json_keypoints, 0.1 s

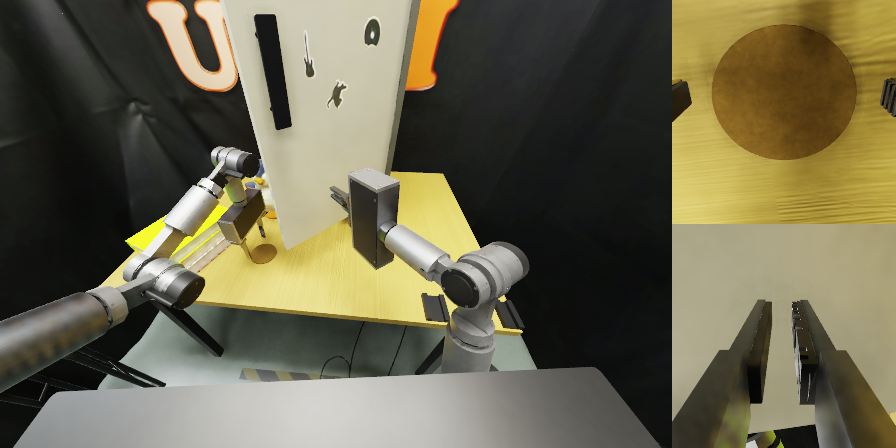R 544 -12 302, 87 46 -16, -14 -7 -99, 10. L 640 250 40, 1 0 -100, 97 -25 1, 91. Base. Head -2 42. Camera 142 -3 578, 74 -2 -67, -4 -100 -1
{"right": {"points": [439.1, -67.2, 321.5, 546.2, -11.1, 317.0, 541.9, -13.4, 287.4]}, "left": {"points": [638.7, 249.7, 160.3, 693.4, 236.0, 40.7, 585.8, 263.7, 39.9]}, "base": [0.0, 0.0, 0.000], "head": [-0.033, 0.731]}

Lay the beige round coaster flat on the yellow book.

{"right": {"points": [439.1, -67.2, 321.5, 546.2, -11.1, 316.8, 541.9, -13.4, 287.5]}, "left": {"points": [638.6, 252.4, 156.0, 693.4, 238.8, 36.2, 584.9, 266.6, 35.8]}, "head": [-0.034, 0.731]}
